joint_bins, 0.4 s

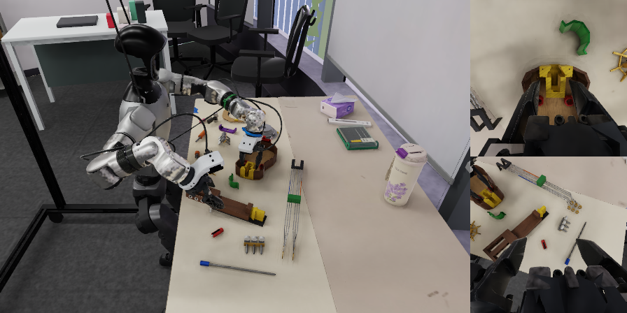R joints 34 -79 -67 -22 58 70 42, 219 -312 170, 61 22 -76, 34 -94 0, 81. L joints -87 20 -78 36 -15 22 -69, 322 -21 43, -9 -26 -96, -93 37 -1, 46. Camera 257 -963 768, 1 81 -59, 100 -2 0

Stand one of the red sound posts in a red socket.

128 128 128 128 128 128 128 255 128 127 128 129 128 128 127 146
